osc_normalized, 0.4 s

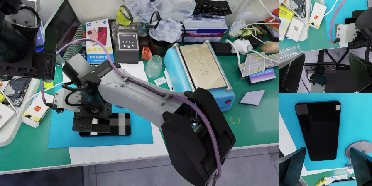R 276 5 56, 7 15 -99, 100 -4 7, 86. L 276 164 286, 40 -2 -92, -8 -100 -2, 87. Camera -5 3 725, 47 -16 -87, -7 -99 14

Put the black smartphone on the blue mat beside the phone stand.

[0.074, -0.273, 0.177, 0.151, -0.077, -0.223, -1.00, -0.007, -0.104, -0.139, 0.023, 0.027, -0.288, -1.00]
